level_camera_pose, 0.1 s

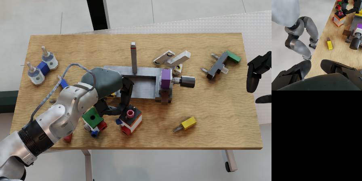R 224 555 275, -59 73 -33, -36 13 92, 18, tips -25 65 123, -23 89 119, -53 37 50. L -54 655 295, 39 86 -33, 63 1 78, 15, tips 16 70 117, 19 92 115, 49 35 46. Camera 803, -3 89 46, 100 3 0
R556639319441573467464513592018t500500500i500500500m500500500 L487664324539586467563501578015t500500500i500500500m500500500

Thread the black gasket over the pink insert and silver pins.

R556639319441573467464513592024t500501500i500499500 L487664324540586467563501578000
